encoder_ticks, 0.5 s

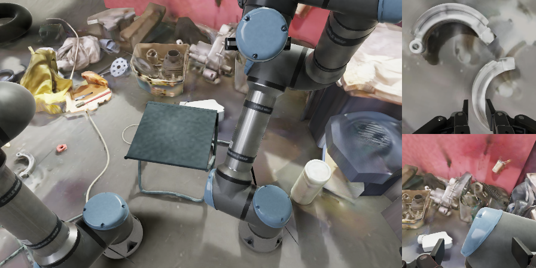R joints 63 -48 -78 -198 80 165, 271 -177 561, 79 -21 -58, -18 -98 11, 88. L joints -218 -72 111 -129 270 123, 228 742 49, 0 0 -100, -95 -32 0, 27. Camera -341 -3 971, 63 -4 -78, -4 -100 2
2762,1502,1165,-207,2954,3920,88,-436,1231,3313,575,5119,3445,27

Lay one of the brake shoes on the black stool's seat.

2762,1502,1165,-207,2954,3920,88,-439,1231,3325,563,5119,3466,38
